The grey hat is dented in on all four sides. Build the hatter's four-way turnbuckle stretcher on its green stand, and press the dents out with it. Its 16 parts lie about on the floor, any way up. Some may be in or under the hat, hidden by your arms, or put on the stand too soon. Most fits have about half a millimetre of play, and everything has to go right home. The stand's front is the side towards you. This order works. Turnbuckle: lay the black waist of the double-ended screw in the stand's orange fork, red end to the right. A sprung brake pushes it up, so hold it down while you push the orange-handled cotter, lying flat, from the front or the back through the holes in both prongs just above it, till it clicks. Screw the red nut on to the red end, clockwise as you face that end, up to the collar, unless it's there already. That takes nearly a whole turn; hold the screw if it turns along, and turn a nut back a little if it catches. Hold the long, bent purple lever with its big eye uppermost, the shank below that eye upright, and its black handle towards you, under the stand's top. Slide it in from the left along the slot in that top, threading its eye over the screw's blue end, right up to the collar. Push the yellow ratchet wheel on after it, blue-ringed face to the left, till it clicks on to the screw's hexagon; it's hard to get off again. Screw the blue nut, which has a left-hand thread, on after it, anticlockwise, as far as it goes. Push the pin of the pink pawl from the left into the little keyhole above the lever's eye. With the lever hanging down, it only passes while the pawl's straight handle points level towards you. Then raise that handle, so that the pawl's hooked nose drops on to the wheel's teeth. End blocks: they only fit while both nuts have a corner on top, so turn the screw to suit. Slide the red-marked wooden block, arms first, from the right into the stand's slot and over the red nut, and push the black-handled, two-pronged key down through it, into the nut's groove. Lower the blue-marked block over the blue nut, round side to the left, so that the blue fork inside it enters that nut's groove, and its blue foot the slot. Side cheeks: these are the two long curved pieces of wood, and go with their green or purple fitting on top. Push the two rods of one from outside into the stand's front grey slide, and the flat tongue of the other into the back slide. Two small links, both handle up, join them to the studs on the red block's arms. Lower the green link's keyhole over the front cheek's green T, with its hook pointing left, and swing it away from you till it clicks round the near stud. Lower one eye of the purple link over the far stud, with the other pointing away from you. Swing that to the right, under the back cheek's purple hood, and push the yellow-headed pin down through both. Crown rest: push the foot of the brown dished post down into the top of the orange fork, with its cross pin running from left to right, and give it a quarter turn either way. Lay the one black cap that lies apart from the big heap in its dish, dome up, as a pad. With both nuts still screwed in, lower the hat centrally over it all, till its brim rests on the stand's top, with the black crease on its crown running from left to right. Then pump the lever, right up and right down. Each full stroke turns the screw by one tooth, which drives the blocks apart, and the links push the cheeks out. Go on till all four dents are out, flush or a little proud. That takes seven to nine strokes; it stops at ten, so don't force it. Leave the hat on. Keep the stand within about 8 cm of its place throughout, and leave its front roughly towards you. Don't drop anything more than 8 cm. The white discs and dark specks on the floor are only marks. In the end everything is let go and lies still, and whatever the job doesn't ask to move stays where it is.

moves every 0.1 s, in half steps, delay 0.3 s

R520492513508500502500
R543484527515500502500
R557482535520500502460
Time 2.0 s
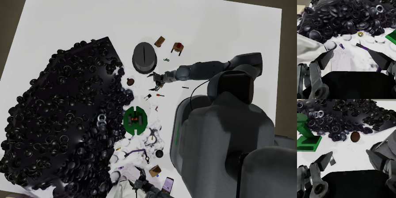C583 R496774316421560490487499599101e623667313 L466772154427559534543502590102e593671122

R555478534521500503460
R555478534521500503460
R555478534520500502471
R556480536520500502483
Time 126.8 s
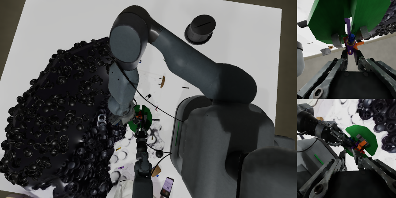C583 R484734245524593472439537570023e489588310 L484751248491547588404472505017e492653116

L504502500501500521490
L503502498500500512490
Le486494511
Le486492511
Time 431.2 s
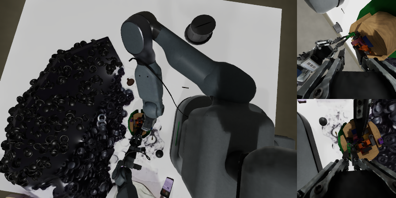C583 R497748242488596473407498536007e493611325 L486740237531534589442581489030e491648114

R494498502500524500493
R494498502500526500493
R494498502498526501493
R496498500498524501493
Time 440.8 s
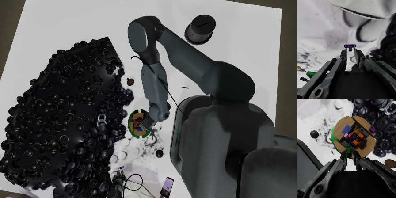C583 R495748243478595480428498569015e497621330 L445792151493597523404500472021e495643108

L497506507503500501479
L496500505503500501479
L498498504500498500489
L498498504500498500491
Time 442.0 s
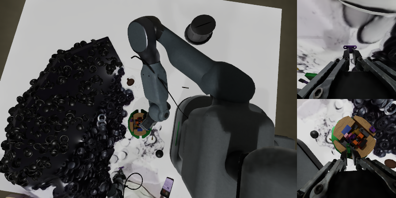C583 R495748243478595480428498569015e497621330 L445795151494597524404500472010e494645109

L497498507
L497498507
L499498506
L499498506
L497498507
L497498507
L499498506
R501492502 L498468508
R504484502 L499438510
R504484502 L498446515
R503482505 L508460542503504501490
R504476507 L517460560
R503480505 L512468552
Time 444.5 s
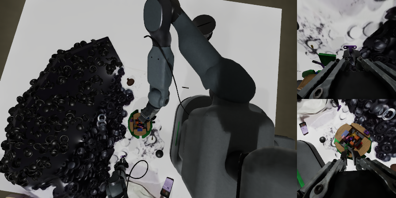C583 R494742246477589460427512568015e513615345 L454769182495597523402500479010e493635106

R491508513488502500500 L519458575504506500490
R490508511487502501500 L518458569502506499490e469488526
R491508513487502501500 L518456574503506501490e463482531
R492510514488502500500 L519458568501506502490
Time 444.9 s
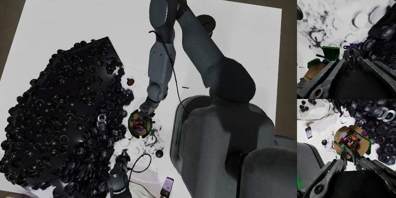C583 R492742248476584451428518567015e518615349 L457761194496597524402500483010e490635109

R491508513488502500500 L525462565502506499490
R491508513487500501500e525514513 L521460570503506498490
R491508513487500501500e524516511 L518458569503506501490e458474543
R489510512488502500500 L519458571503506501490e449458554
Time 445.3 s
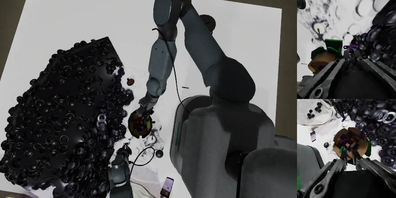C583 R490743249475578443428524565015e522617351 L461754207496597524401500486010e484633114

R488508510487502501500 L522460564500508500490
R489508512487502501500 L520460561500508500490
R490508514488502500500 L521460563500506500490e461460558
R489506512488502500500 L519462559501506502490e464458559
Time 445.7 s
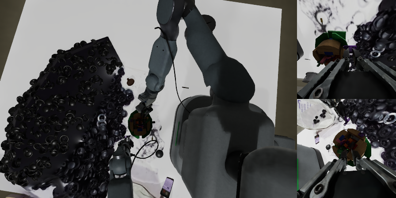C583 R488744250474572435427530562015e526619353 L464747220497597525401500489010e477628123

R492506510493502500500 L513476539501506502490
R494506509494502502500 L513482532
R493502504492500503500 L514482534501504497490e481468541
R495506508493500500500 L513478539e478458547
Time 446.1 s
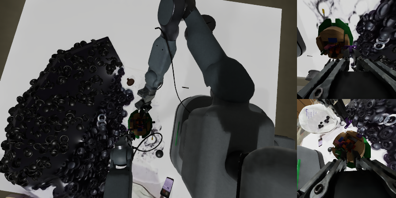C583 R487745252474566429428535559015e527622353 L467740231498597525400500492010e469622133

R494504506 L503484524
R493504504496502500500 L504500514
R494500502 L504510510e488474534
R498504504496500500500 L502514506e487464539
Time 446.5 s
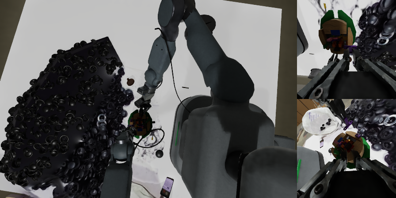C583 R486746253473562426427538558015e527623353 L470737238499597526400501494010e466617140

R497500502 L497512499
R498504504497502499500 L500512500
R497502502 L503510505e493474533
R498502504496500500500 L505512504e491466541
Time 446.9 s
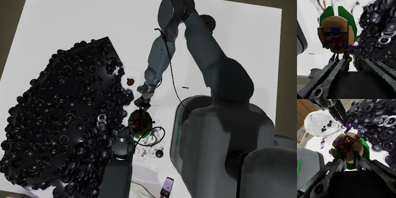C583 R485746253473559424427539556015e527625353 L470739239499597526400501494010e464612146

L497504499
hold
hold
hold
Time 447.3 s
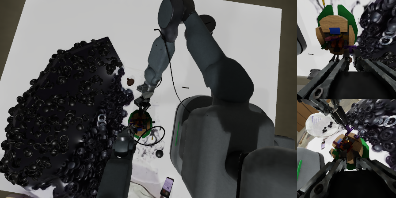C583 R485746253473557423427540556015e527626353 L470741240499597526400501494010e463609151

hold
hold
hold
L503506498498502501490
L503510493496504500490
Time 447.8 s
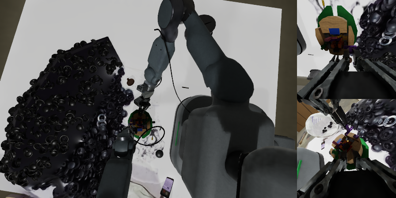C583 R484746254472557423427540556015e527626353 L470741240499597525400500494010e463608152

L503510493e495476534
L498512497e496474535
L494512494
L496512493
L499508498
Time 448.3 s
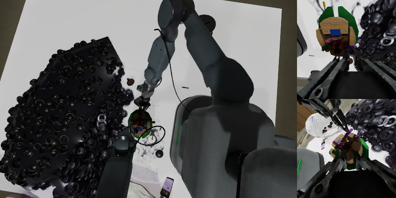C583 R484746254472557423427540556015e527626353 L471742240500597524400501496010e462607155

L500504500e499496510
Le498494508
hold
hold
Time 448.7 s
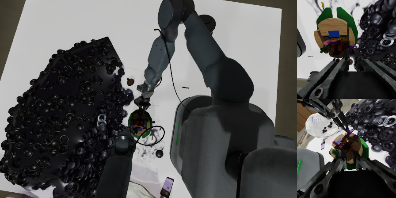C583 R484746254472557423427540556015e527626353 L471744239499597524400500496010e462606158

hold
L499506498
L499510498
L502512499
L502512499
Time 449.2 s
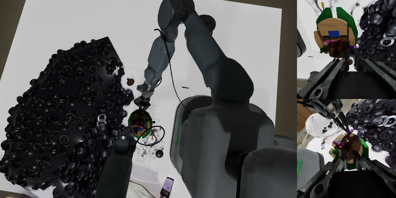C583 R484746254472557423427540556015e527626353 L470744239499597524400500496010e462605159

L500508500
hold
hold
hold
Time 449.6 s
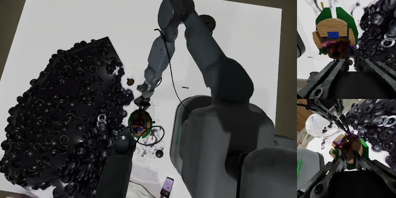C583 R484746254472557423427540556015e527626353 L470746239499597524400500496010e461607159

L500504500
L500506500
L500508500
L500508500
L499506498
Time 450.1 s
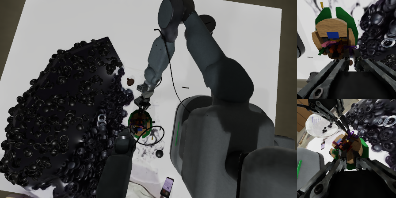C583 R484746254472557423427540556015e527626353 L470747239499597524400500496010e461607159

hold
hold
hold
L500500500501508502490
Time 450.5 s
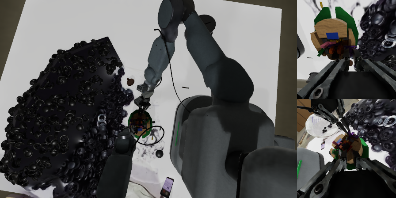C583 R484746254472557423427540556015e527626353 L470748239499597524400500496010e461608160

L499500503500518500490
L499500503500522500490
L499498503500522500490
L499498503498522501490
L499498503498522501490
L499500503500522500490e500500504
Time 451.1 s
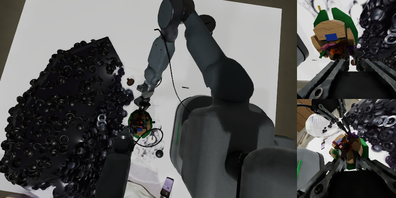C583 R484746254472557423427540556015e527626353 L470748239502597524400500509010e461606162

L499500503500522500490e499504498
L500500504499522498490
L500498504499522498490
L499498503500522500490e500504500
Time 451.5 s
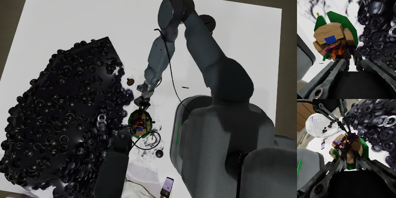C583 R484746254472557423427540556015e527626353 L470748240506597523403500526010e461604165

L499500503500522500490e500510493
L500500504502520499490
L500500504500520500490
L500500504500522500490
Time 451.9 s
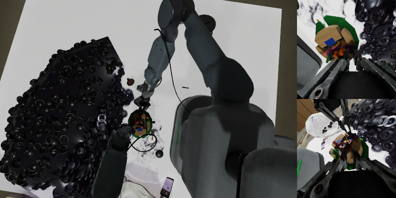C583 R484746254472557423427540556015e527626353 L471748240509597521409500540010e461604166

L500498504500524500490e499512498
L502498503500522500490e498518489
L503500505500520500490
L502500503499522498490
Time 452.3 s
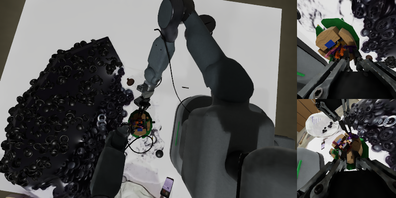C583 R484746254472557423427540556015e527626353 L471748241513597519418500557010e461604168

L502498503499522498490e498510501
L501498502500512500490e499514491
hold
hold
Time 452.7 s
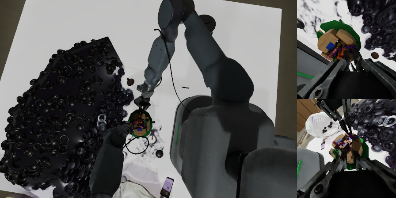C583 R484746254472557423427540556015e527626353 L471748242517597516428501570010e461606169

hold
L501500502500500500514
L501500502500500500508
L501500502500500500505
hold
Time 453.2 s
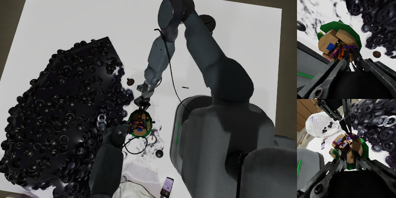C583 R484746254472557423427540556015e527626353 L471748242517597516430501572011e461607168

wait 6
L495472492502500499500
L491444482
L490460461510494496514
L501490445516492492514e514506399
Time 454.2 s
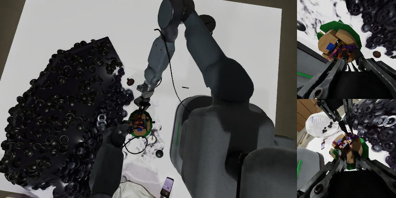C583 R484746254472557423427540556015e527626353 L472747242517597516430501572018e461607167

L507512425514490491510e518520394
L512514433515490490500
L513516435515490490500
L511520431514488491500
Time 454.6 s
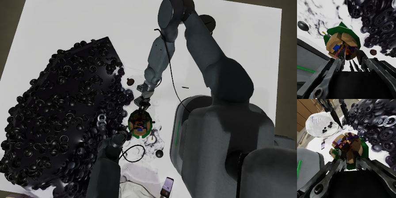C583 R484746254472557423427540556015e527626353 L469741233519595524428497569030e463603153

L517530442515486490500
L523540450517486489500
L526550455514484489500
L524556459512482490500
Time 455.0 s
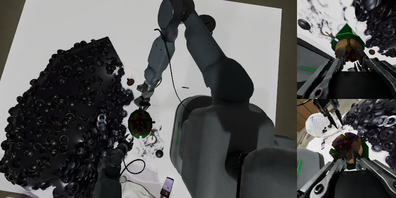C583 R484746254472557423427540556015e527626353 L471745221522590537422494563031e468608136

L529554460514482491500
L529552456512482493500
L531548452509482492500
L531546452507482493500
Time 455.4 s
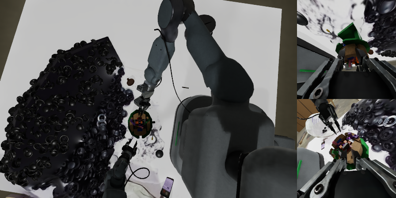C583 R484746254472557423427540556015e527626353 L476754214524583550415493553031e473616125

L532544449507482493500
L533542448507484493500
L537544453506484494500
L539546461504484495500
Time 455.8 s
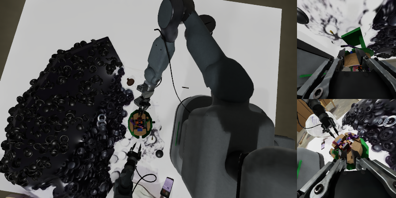C583 R484746254472557423427540556015e527626353 L482762206521578559409493541031e479624118

L544550477503484493500
L546552487503484493500
L547550496504484495500
L545548500502486496500
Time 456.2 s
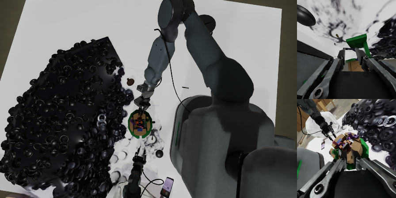C583 R484746254472557423427540556015e527626353 L489771198516574565405495529031e484632114

L528530499501492497500
L522524501501494497500
L518524503502492499500
L529526501502492496500e518530495
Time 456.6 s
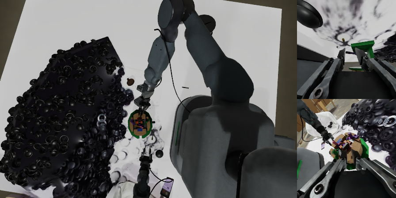C583 R484746254472557423427540556015e527626353 L498780198512572568402498520031e486641115

L521520499501494497500e517524494
L512516500
L507514503500498500500
L506514506
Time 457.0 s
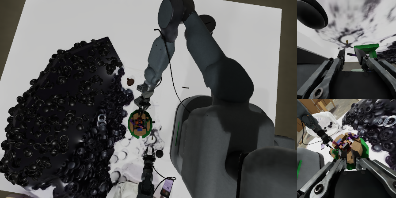C583 R484746254472557423427540556015e527626353 L503785199510571570401499515031e488646115

L503512505500498500500
L503512505
L505512504500496500500
L501508502
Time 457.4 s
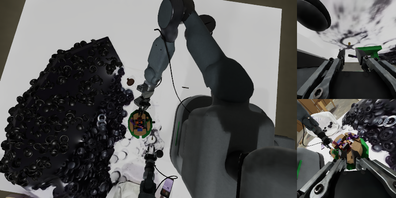C583 R484746254472557423427540556015e527626353 L505788199509571570401500514031e489649116

L500504500
L496502500
hold
hold
